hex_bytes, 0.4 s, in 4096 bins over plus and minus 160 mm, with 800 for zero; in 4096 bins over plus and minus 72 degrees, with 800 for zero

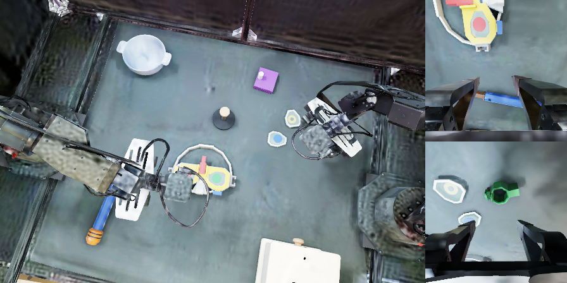R 254 663 186, -28 95 -14, 56 5 -83, 59. L -141 615 80, 8 99 8, -16 9 -98, 44. Camera 727, 1 96 27, 100 -1 0

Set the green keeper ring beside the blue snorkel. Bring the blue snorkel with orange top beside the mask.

A587F37B76E54087030045E4A0F85283B80EC82448
